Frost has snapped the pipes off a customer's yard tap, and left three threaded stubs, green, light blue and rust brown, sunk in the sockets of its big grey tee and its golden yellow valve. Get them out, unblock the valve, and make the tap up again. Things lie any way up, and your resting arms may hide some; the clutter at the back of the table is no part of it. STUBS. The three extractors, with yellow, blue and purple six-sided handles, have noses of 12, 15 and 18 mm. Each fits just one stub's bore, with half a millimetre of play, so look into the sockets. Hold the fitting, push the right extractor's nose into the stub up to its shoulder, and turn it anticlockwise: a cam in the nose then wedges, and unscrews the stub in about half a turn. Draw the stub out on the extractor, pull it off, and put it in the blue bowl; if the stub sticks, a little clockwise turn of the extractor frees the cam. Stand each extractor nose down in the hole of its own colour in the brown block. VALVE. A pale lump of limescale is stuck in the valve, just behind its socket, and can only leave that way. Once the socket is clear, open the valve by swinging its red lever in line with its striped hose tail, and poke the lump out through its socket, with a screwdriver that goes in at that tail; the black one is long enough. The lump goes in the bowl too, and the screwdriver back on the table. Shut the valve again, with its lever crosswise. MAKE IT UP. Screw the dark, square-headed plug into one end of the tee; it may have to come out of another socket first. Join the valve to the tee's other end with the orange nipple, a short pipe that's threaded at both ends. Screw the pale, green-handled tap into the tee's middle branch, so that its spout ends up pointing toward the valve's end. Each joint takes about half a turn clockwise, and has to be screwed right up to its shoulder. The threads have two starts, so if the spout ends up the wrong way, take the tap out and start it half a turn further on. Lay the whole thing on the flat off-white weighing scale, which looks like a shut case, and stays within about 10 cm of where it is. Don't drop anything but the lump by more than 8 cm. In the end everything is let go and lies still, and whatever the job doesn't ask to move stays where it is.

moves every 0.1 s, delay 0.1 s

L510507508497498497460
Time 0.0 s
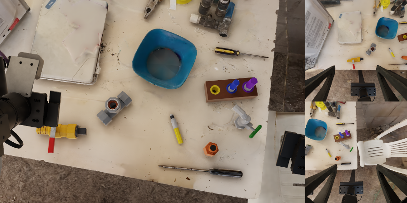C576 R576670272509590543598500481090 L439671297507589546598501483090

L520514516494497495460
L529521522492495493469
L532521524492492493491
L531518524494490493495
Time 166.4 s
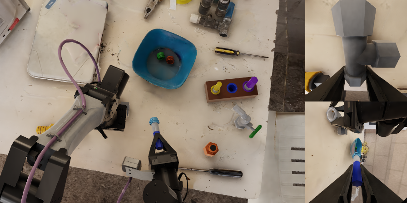C576 R502715282484536592501407536016 L469742295500600499600500493040

hold
R500498501
hold
R500498501
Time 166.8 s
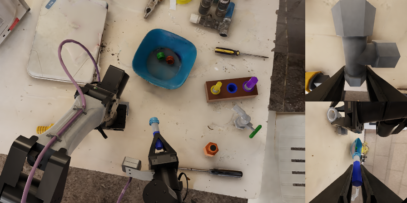C576 R502715282484536592501407536016 L469742295500600499600500493040

hold
hold
L500500499500500500522
L500500500500500500522
L500501499500500500520
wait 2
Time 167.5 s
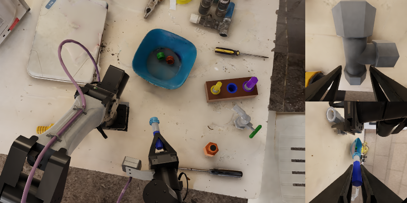C576 R502715282484536592501407536016 L469742295500600499600500494061

hold
L500500500
hold
L500493500
L500487500
L501474501
L502461503
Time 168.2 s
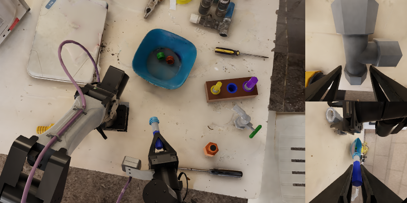C576 R502714282484536592501407536016 L469742294499600498600501494061

L510445507500499497500
L516436507498497495500
L527437503493494493500
L535441496488491490500
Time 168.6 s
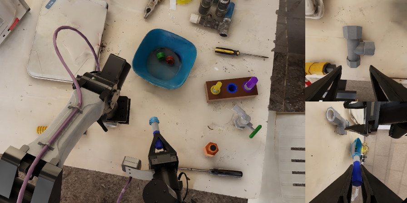C576 R502714282484536592501407536016 L472727299501600500600499495061

L546449490482488488500
L553459485476485487500
L545474481475486490500
L534484478478488492500
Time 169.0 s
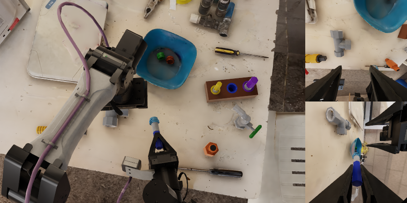C576 R502714282484535592501407536016 L487711302513599492599487505061

L521490478481490495500
L516492483485492496500
L516492489489493496500
L513493491492495496500
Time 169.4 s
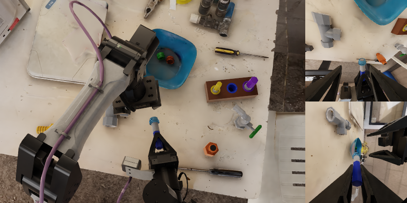C576 R502714282484535592501407536016 L493709298518596478598485515061

L511496492493496497500
L510498493493497497500
L511500494492497497500
L512501494492497497500
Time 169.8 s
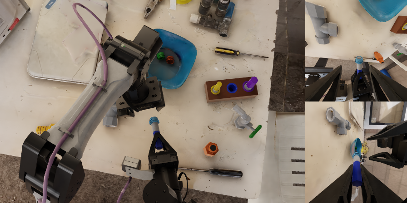C576 R502714282484535592501407536016 L496709296520595475597485519061

L510499494494497497500
L508497495495498497500
L506495496496498497500
L505495497497499498500
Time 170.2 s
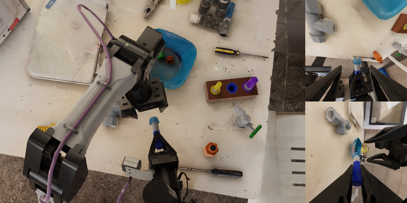C576 R502714282484535592501407536016 L497711295521594472596485522061

L504495497497499498500
L504496497497499498500
L503497497497500498500
L502498498
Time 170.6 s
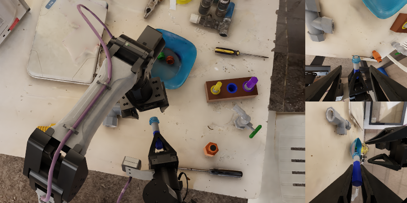C576 R502714282484535592501407536016 L498710295522593471596484523061

L501499498
hold
hold
hold
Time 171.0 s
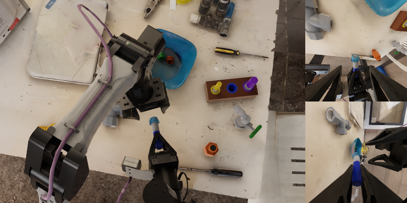C576 R502714282484535592501407536016 L498709294523592469596484523061

hold
L501506499501500500488
L502513496501499500488
L504519494501499500493
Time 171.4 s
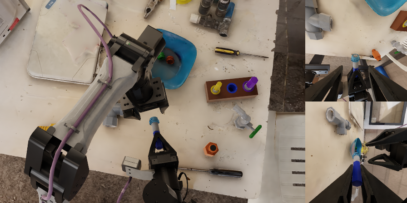C576 R502714282484535592501407536016 L499710294523592469596484523053

L505520494
L506513498503499499500
L506509500504499498500
L505507500504499498500
